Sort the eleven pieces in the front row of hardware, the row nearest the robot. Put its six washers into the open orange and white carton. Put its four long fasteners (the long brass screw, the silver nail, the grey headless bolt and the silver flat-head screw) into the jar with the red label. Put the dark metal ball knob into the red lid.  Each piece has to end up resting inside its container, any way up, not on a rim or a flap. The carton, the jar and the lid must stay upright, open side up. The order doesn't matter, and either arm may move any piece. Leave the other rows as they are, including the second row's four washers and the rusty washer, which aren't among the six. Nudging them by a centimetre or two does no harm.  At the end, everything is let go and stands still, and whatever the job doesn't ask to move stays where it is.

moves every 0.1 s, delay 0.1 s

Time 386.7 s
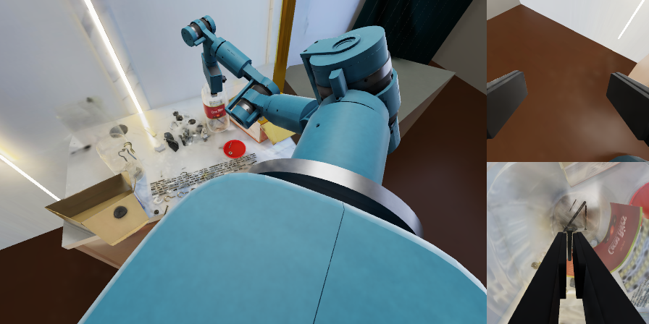C554 R467665454495599511534512407005e516613391 L333701193432567531544502590072e450654132 E437554

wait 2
R501499500499500499514
R500497500499499499511
R500487499
R501479497
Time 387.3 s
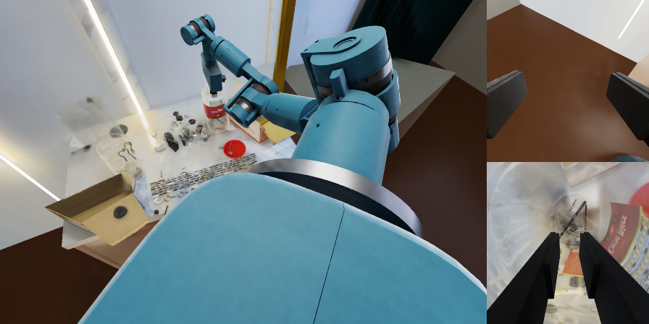C554 R467663454496599510534511407017e515612392 L333701193432567531544502590072e450654132 E437554

R501461492
R501445487500501500500
R497456472500503501500
R494472458499504501500
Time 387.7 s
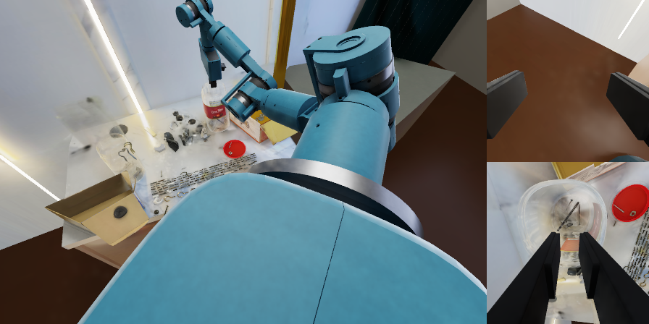C554 R467646449496599510533511406016e513610392 L333701193432567531544502590072e450654132 E437554

R490499445498504500500
R488517438498505500500
R489527436497505500500
R488529437497505500500
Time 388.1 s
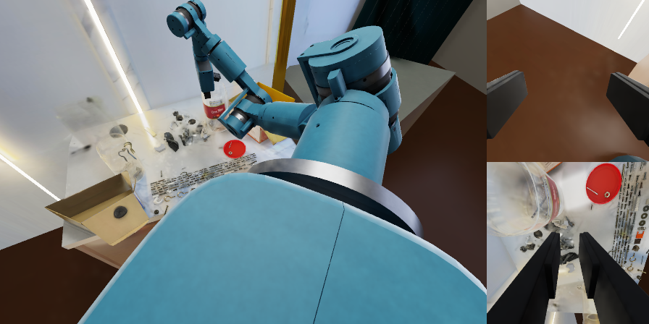C554 R464647426496600508525509404016e510619383 L333701193432567531544502590072e450654132 E437554

R489531437498505499500
R489532437498505499500
R489534437497504499500
R489534438497504499500
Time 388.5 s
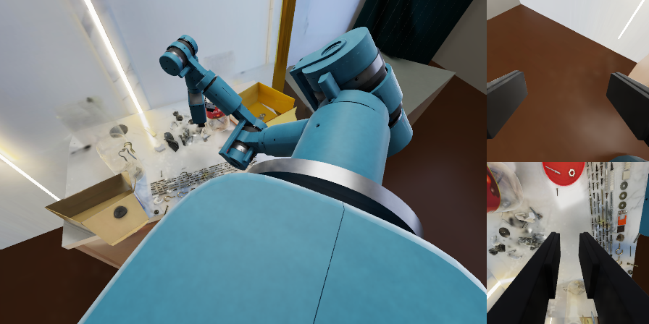C554 R459659400497600506517506402016e508633365 L333701193432567531544502590072e450654132 E437554

R489534438498505499500
R490534438498505499500e499522444
R490534438497505499500e501519443
R489534437497505500500
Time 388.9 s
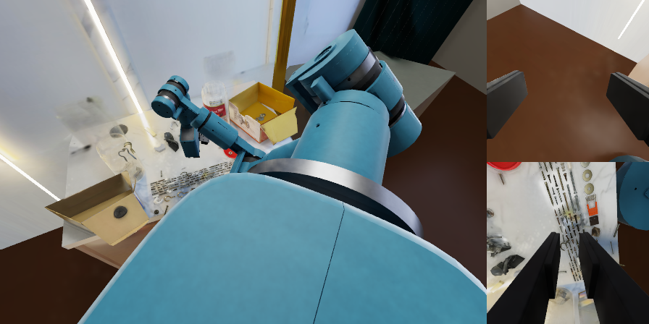C554 R456674374499600503508503400016e508643344 L333701193432567531544502590072e450654132 E437554

R491537441498504499500
R492540444498504499500
R495540460498503499500
R498540475
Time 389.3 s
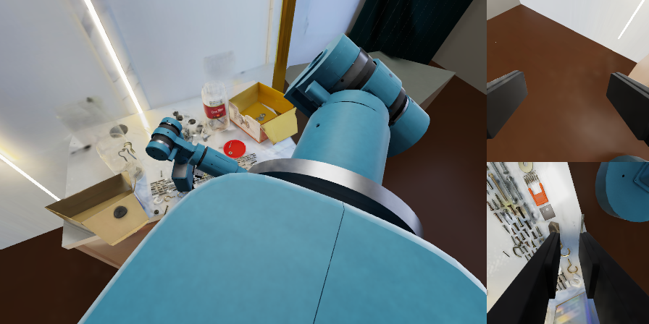C554 R452689351499600500501500400016e512648325 L333701193432567531544502590072e450654132 E437554

R500530489e514504500
R502521496e511502508
R502510502
R501503500
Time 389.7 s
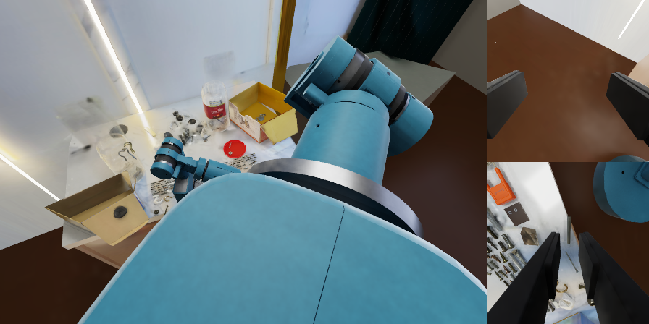C554 R451700347499600500500500400016e517650323 L333701193432567531544502590072e450654132 E437554

hold
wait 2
R500508501
R499517500
R499518500
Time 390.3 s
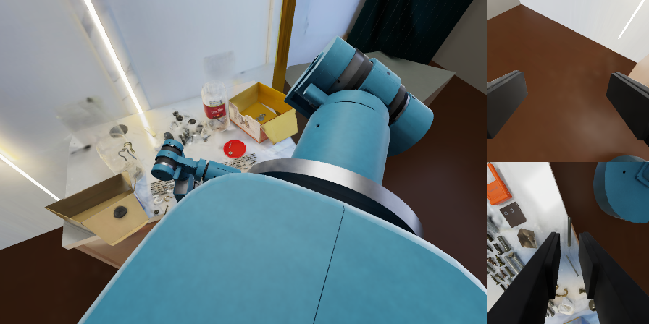C554 R451703347499600500500500400016e518650323 L333701193432567531544502590072e450654132 E437554

R500516500
R500512500e505500509
R501508500e505500511
R501503502
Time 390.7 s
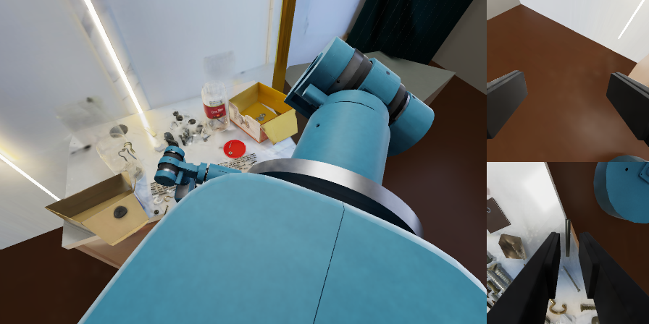C554 R451709347499600500500500400016e520650324 L333701193432567531544502590072e450654132 E437554

hold
hold
hold
R500500500500500500484
R500500500500500500484
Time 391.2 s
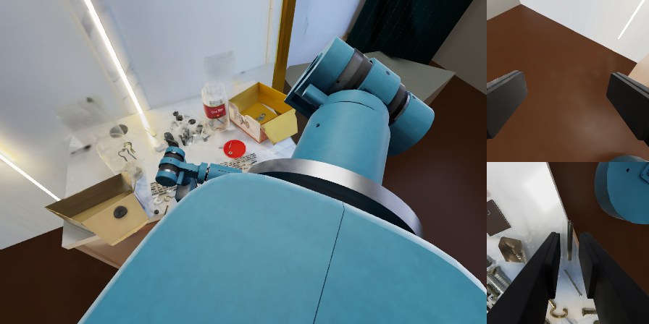C554 R451710347500600500500500400011e521650326 L333701193432567531544502590072e450654132 E437554

R500500500500500500495
hold
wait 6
R500500500500500500514
R500500500500500500507
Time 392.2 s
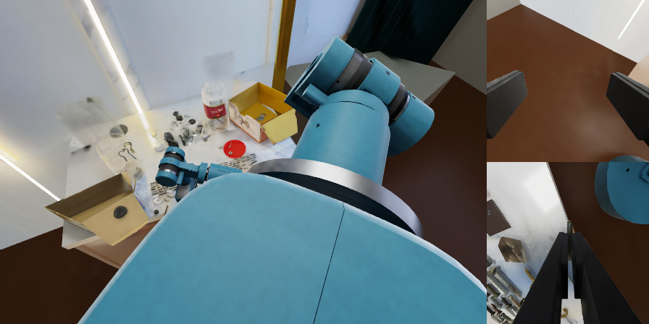C554 R451710347500600500500500400006e521650326 L333701193432567531544502590072e450654132 E437554

hold
hold
hold
hold
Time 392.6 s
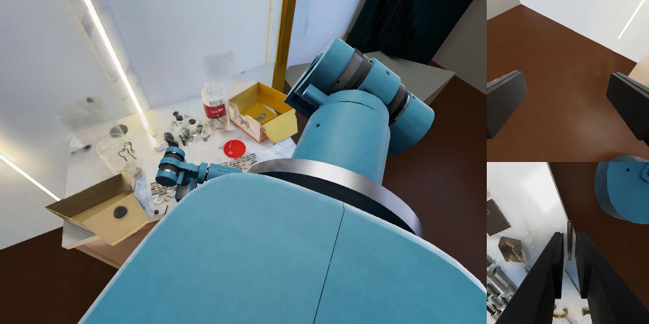C554 R451710347500600500500500400010e521650326 L333701193432567531544502590072e450654132 E437554

hold
R500500500
R500501500
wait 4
R500500500500500500490
R500500500500500500490
hold
hold
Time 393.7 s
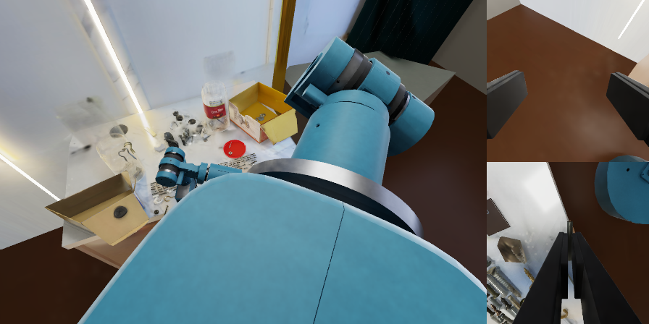C554 R451710347500600500500500400003e520650326 L333701193432567531544502590072e450654132 E437554

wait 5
R501488501
R501476501
R501461517500498500498
R503451533501497500498
R505449546502497501498
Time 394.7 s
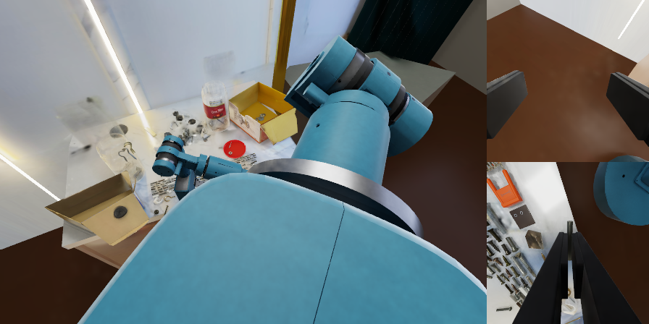C554 R452698351501600500502500400003e518649330 L333701193432567531544502590072e450654132 E437554

R507451551502496502498
R507453555502495502498
R507454556502495501498
R508454557502496501498
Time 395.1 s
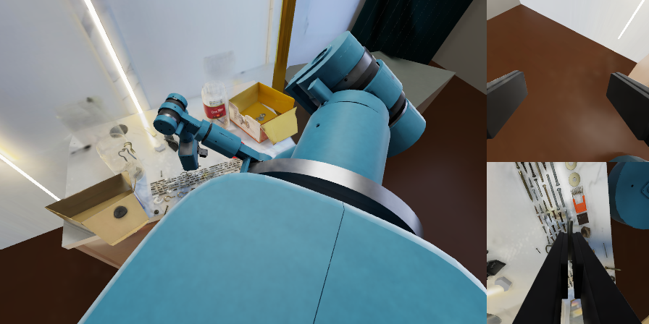C554 R455678372499600502510502400003e512643346 L333701193432567531544502590072e450654132 E437554

R508454557502496501498
R508454557502496501498
R507454556502496501498
R508456557503496500498e492467541
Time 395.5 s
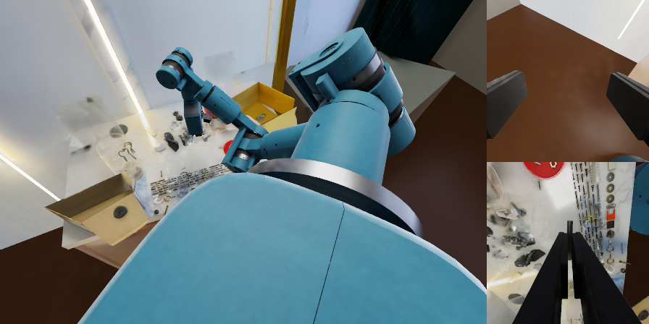C554 R458659396498600504517505402003e508633366 L333701193432567531544502590072e450654132 E437554

R509458559503495500498
R510465562502495501498
R511472566502495501498
R513487568502495500498
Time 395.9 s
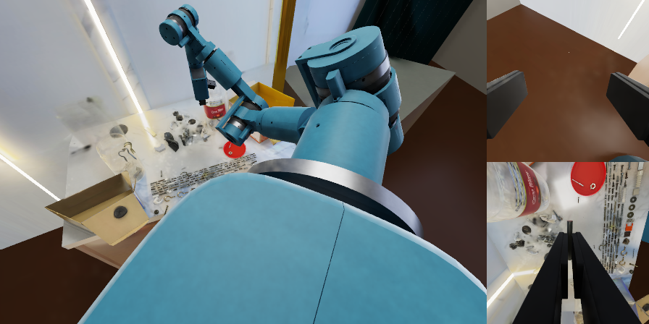C554 R462644421497600507525508404003e508619382 L333701193432567531544502590072e450654132 E437554

R513499569503495500498
R512520561502496500498
R510535553501497500498
R507542531
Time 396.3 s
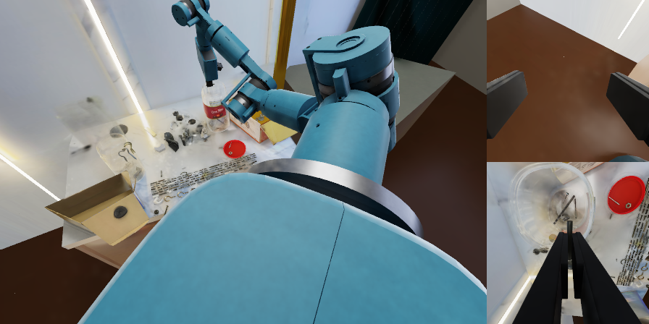C554 R465648449496599510533511406003e513609393 L333701193432567531544502590072e450654132 E437554

R504543512
R501534503
R501522500
R500510500
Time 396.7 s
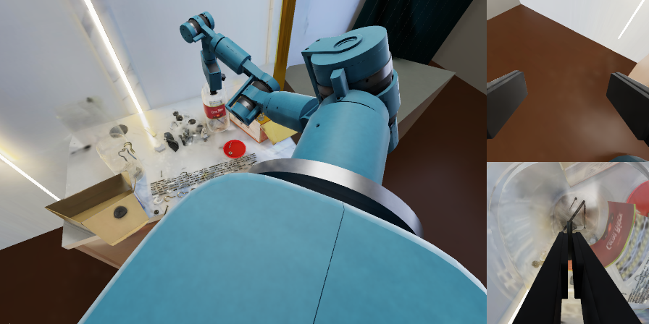C554 R466663454496599510533511406003e516610393 L333701193432567531544502590072e450654132 E437554

R500503499
hold
hold
R500498500501499500514
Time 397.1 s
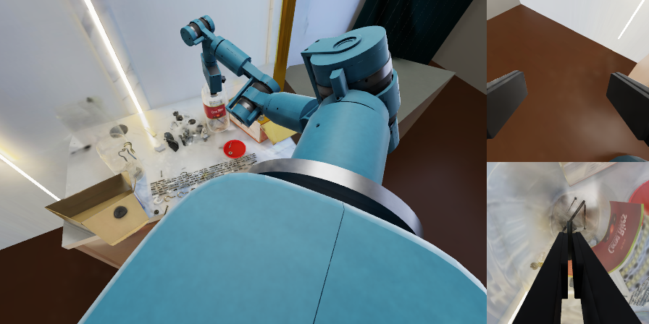C554 R466665454496599510533510406003e516611392 L333701193432567531544502590072e450654132 E437554

R500497500501499500512
R500488499500500500505
R501478498
R499460491
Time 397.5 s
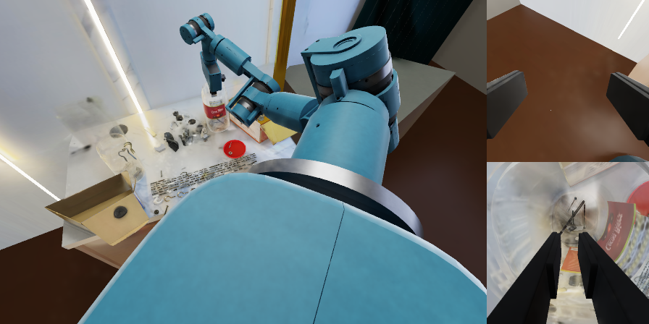C554 R466662454496599510534511407015e516611392 L333701193432567531544502590072e450654132 E437554

R498445483
R492457468500499500500
R487475454499498500500
R483499442498497500500
